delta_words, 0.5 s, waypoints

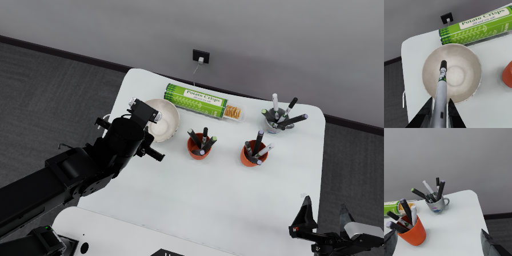R 299 578 22, 14 20 97, 96 23 -18, 88. L -128 594 211, 18 72 67, 85 23 -47, 16. Camera 780, 0 94 33, 100 0 0

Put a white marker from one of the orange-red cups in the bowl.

L right 6 down 45 away 8 tipaway 0 close 15
